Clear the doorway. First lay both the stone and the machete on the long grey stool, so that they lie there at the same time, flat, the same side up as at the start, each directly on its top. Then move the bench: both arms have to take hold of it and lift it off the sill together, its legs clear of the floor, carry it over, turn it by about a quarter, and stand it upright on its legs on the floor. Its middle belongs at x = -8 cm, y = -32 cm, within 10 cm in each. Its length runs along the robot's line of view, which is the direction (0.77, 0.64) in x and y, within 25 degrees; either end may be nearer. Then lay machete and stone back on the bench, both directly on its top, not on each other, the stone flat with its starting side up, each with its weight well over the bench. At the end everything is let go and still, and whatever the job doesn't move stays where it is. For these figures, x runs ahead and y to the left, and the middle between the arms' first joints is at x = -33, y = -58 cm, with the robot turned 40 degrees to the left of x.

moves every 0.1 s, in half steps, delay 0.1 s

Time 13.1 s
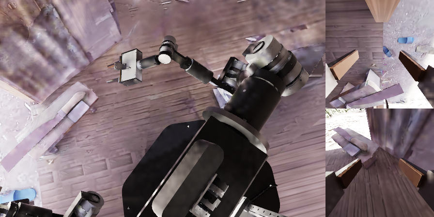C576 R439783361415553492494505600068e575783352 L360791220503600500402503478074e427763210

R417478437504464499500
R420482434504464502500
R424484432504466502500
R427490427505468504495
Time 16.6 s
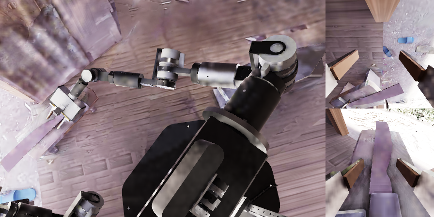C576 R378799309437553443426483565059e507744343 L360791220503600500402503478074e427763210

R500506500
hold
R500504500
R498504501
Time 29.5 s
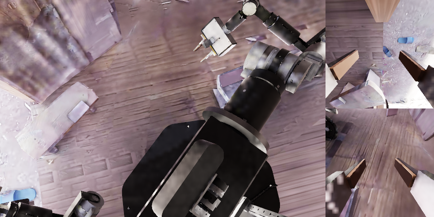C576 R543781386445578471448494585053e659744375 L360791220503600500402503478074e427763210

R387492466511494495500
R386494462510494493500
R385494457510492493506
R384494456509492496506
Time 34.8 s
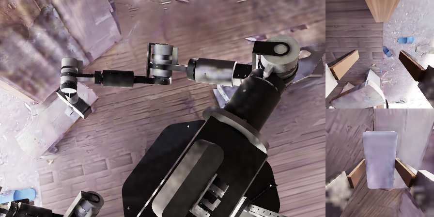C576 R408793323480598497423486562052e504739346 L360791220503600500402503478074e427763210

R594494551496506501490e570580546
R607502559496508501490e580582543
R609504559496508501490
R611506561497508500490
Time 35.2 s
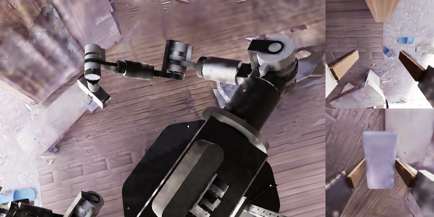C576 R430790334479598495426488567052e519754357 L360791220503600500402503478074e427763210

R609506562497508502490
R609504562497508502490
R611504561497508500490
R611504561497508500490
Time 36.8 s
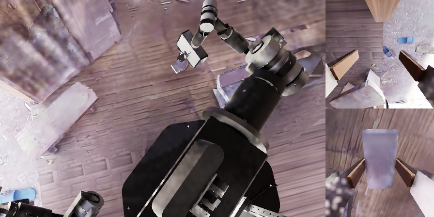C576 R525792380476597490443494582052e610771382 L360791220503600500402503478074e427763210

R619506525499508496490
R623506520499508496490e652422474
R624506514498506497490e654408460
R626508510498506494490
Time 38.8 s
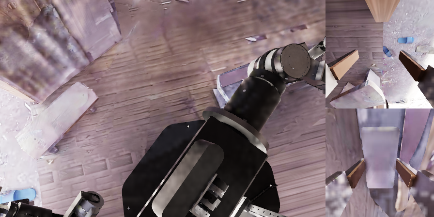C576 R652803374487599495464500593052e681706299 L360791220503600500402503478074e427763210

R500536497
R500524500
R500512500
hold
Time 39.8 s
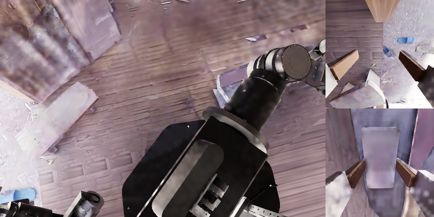C576 R652811373487599495464500593052e681709300 L360791220503600500402503478074e427763210

R500504500
hold
R500504500
R500506500
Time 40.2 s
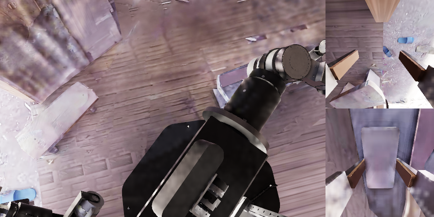C576 R652812373487599495464500593052e681710300 L360791220503600500402503478074e427763210

R500504500
R500504500
R500506500
hold
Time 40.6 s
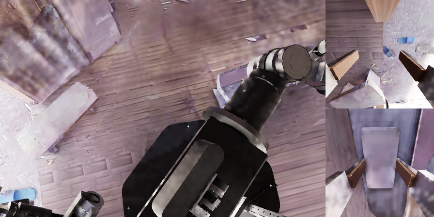C576 R652813373487599495464500593052e681710300 L360791220503600500402503478074e427763210

R500502500
R500504500
hold
R500504500
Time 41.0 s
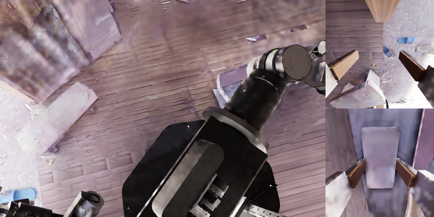C576 R652814373487599495464500593052e681711300 L360791220503600500402503478074e427763210

R500504500
hold
R500504500
R500506500
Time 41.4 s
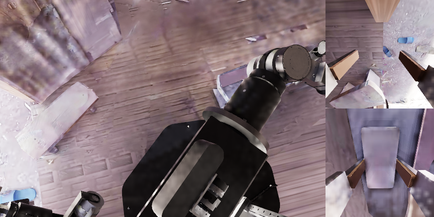C576 R652814373487599495464500593052e680711300 L360791220503600500402503478074e427763210

R500500500
R500500500
hold
hold
R500498500500500500518 L494498512500506503500
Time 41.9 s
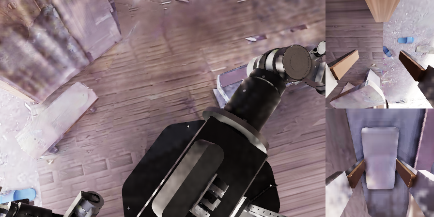C576 R652815373487599495464500593052e680712300 L360791220503600500402503478074e427763210

R500496500500500500518 L488496524499510506500
R500498500500500500510 L478494548497522510500e480504482
L469490569495532514500e468504476
R500484500 L465490575494534519500
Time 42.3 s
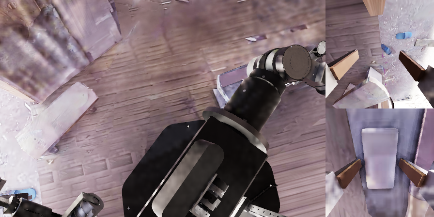C576 R652814373487599495464500593070e680711300 L357790227498600499401498488074e425763208

R500468500 L465488582495538521500
R490448503498502501500 L470486581497540520500e467494485
R479432505497504502500 L472484577497540520500e461496477
R445446513490508507500 L474484573498540521500
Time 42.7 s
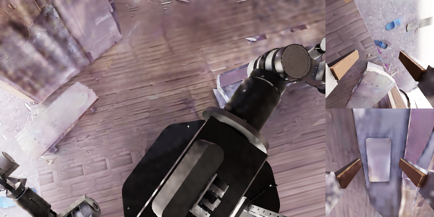C576 R650805373486599494465501594070e682707302 L349787247481598499404481521074e418762206

R411464520484514512500 L477482578499542523500
R391474527482514513500e519520595 L484482576500544524500
R381480530481516514500e513528604 L487482574502544523500e468502469
R378480529481516514500 L493482569505544524500e465502461
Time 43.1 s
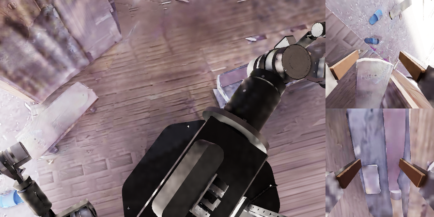C576 R633798377477596485474509596070e685708314 L345783262466594507419467548074e415761204

R378480529482516516500 L494478564504544526500
R378480529480516517500 L502480560506546525500
R378480529479516515500 L508480559508546524500
R380480528481516514500 L518480552509546526500
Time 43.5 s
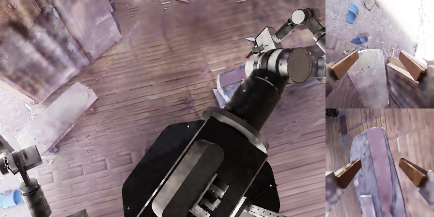C576 R603793384462588473487524596070e683719338 L344777280453584529453449572074e409763195

R378482526482514516500 L522480548512546526500
R378484522481514514500 L529482540512546523500
R380486518479514512500 L536482533513546525500
R379490514479514515500 L543484526515544524500
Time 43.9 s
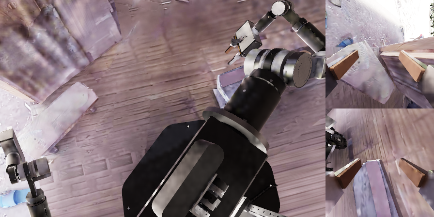C576 R576789388449578465496539592070e675731357 L350772291453570554493436576074e408767183

R378492509479514515500 L550486521516544523500
R379494506479512512500 L554486513520542520500
R379496504478512511500 L560490504518538519500
R379500496478512511500 L564494496520534518500
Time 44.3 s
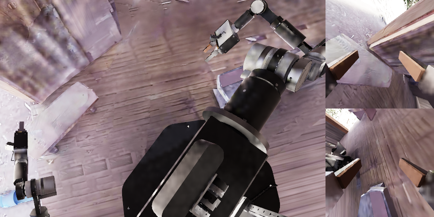C576 R549788390437566459501554584070e661745368 L361768295465552578529427562074e407771166

R379502494478512514500 L567498491521534515500
R379504489477510512500 L569506482521530512500
R379506486475510510500 L568510478521526509500
R379508484477510512500 L567518474522522506500e512498417
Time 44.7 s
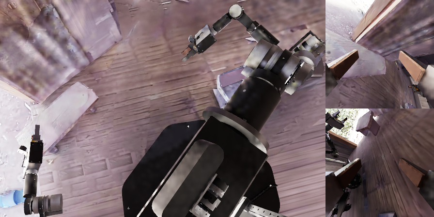C576 R523790388428552454503568573070e642762371 L376766294481533592551423538074e408772147

R380510478478508511500 L565522470524516502500
R380514474475508510500 L560534467523510498500
R380516471474508509500 L551542465521506495500e547510442
R381518465474506509500 L541550468520500490500
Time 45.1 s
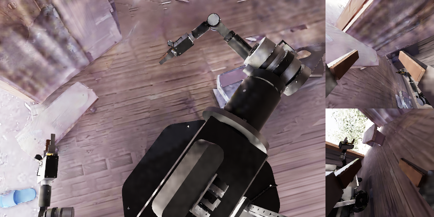C576 R497793384421538451502581559070e620775367 L390771287492514599555418516074e415774132

R381520462475506510500 L530554471521494488500
R381520462475506510500 L518560474520488483500
R381520462474504509500e398518472 L508564477518484480500
R381522462474504509500e398512472 L497566482518480477500
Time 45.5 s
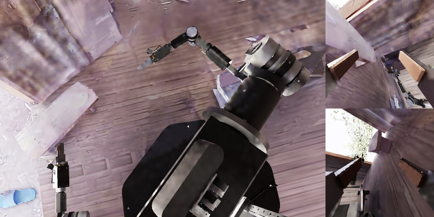C576 R470798376417522449498591542070e597782360 L396782281486498599545411505074e431779127

R383522461475506510500 L488568487517478475500
R383520461475506510504 L480572492516476474500
R381520462474504509500 L472572496516474474500
R381518462476506508500 L467568499514474475500
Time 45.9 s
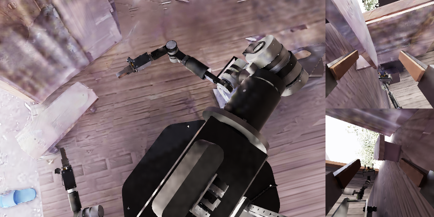C576 R445804368414506450493597524072e573782354 L392797279467489594527404498074e449784133

R384518463476506508500 L465564503512476476500e563514570
R416514472480504507500 L475544503510482483500e544508554
R444504484489502505500 L485528503506488491500
R473502493 L491514501502496496500
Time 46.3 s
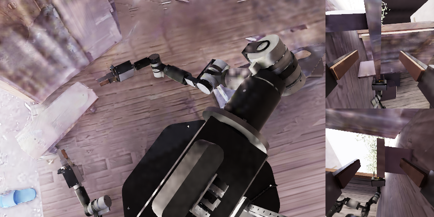C576 R424808361412494453489599509073e552777351 L385809279451488586513401493074e459786144

R492498499
hold
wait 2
R491498494 L495498511
R482498488 L490496520
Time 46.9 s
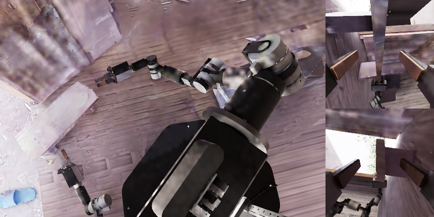C576 R421808360412493453488599508073e548775352 L385810279450488586512401493074e459787146

R471496484 L484494529
R462496478 L481492538
R462496478500500500495 L478492538500500500495
R464494481498500501495 L479492535500500500495
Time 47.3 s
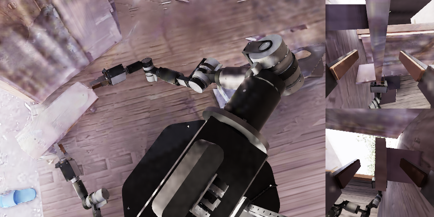C576 R416808357412493453488599508073e543773351 L382809285450488586512401493074e457787152

R464494481498500501490 L479492535500500500490
R464496481500500500490 L480494534500500500490
R474496484500500500492 L484496526501500502491
R480496490500500500495 L488496518501500502494
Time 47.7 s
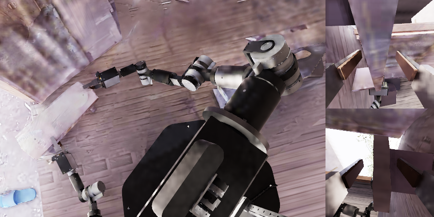C576 R408807353412493453488599507061e535768352 L377808293450488586511401493062e453787159

R489498495500500500490 L494498509500500500490e502500513
R497498500500500500495 L500500503500500500490
R500500500500500500490 L500500500500500500490
R502500499500500500495 L500500500500500500490
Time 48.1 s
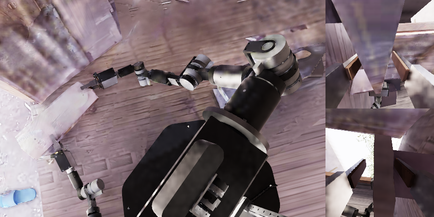C576 R405806352412493454488599508049e533766352 L376807295450487586512401492046e452786162

R502502499500500500490 L500500500500500500490
R500502500499500498495 L500500500500500500490
R498498501500500500490 L500500500500500500490
R502500499500500500495 L500500500500500500490
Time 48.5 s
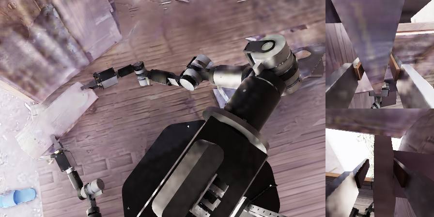C576 R405807352412493454488599507037e533767352 L376807295450487586512401492031e452786162

R500500500500500500490 L500500500500500500490
R500502500500500500495 L500498500500500500490
R500498500500500500490 L500498500500500500495
R500498500500500500495 L500500500500500500495
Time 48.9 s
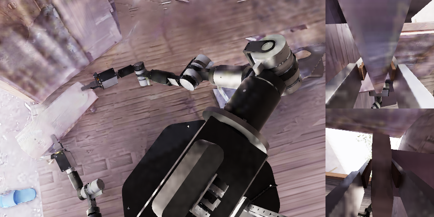C576 R405807352412493454488599508027e533767352 L376808295450488586511401493025e452786162

R500502500500500500490 L500500500500498500495
R500500500500500500495 L500500500500498500505
R500498500500500500490
R500500500500500500495
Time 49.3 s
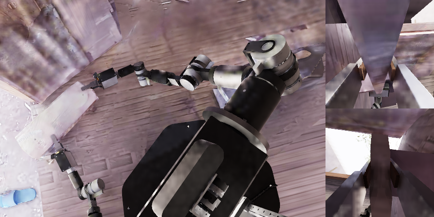C576 R405807352412493454488599508025e533767352 L376808295450488586511401493025e453786162

R500500500500500500495
R500500500500500500495
R500500500500500500505
hold
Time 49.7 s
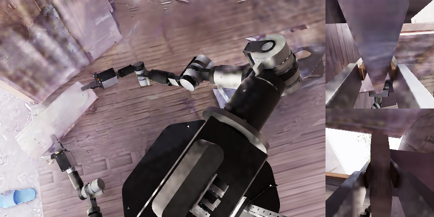C576 R405807352412493454488599508025e533767351 L376808295450488586511401493025e453786162

hold
R500494500 L500492500
R500486500 L500486500
R500474500 L500474500
R500464500 L500462500
R503458498 L500456500
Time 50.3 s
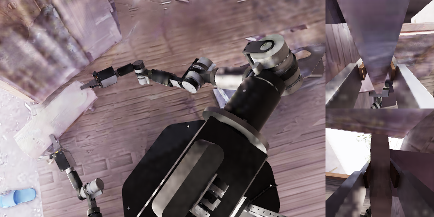C576 R405802352412493454488599508025e536769349 L376803295450488586511401493025e455787162

R508456497 L502456499
R517464490500498500500 L503462498500502500500
R527472486502496499500 L505468496500504500500
R539486479503496498500 L508482497502506499500
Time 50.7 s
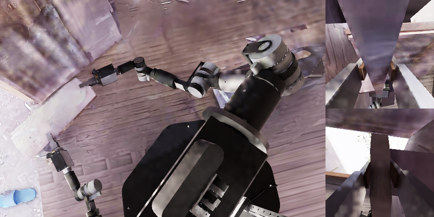C576 R408793351412493453488599508025e543774345 L376794295451488586511401493025e458787160

R547498473503496498500 L510494497502506499500
R557502466503494498500 L512498496502508499500
R562502460503494498500 L515500497502510499500
R568504454502492496500 L516500498502510499500
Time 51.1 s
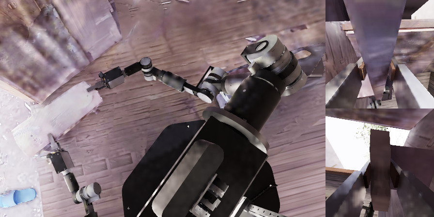C576 R417792345414496450490599510025e553779341 L379793294455488588510401491025e455787156

R574504449502492496500 L519500499502510499500
R575504443504492495500 L520500500502512499500
R576504438504490495500 L523500501502512499500
R578504434504490495500 L525500504500512497500
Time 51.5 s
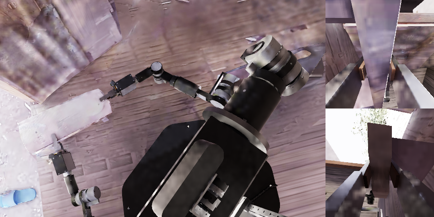C576 R435792333417500444492599512025e570784334 L384793294463487592507401489025e447786150

R576502430503490493500 L526500506500512497500
R572502428503490493500e562504455 L527500507500514497500
R569504425501490494500e559502452 L530500508500514497500
R564502424501492494500 L531500509502512499500
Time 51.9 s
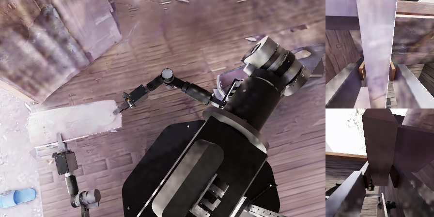C576 R451792317422505438496599513025e584786327 L390793296473487595504401488025e440785147

R561502424503492493500 L533500511500514497500
R555502426501490494500 L534500513500514497500
R550502429501490494500 L534500513500512497500
R544502434501492494500 L534500513500512497500
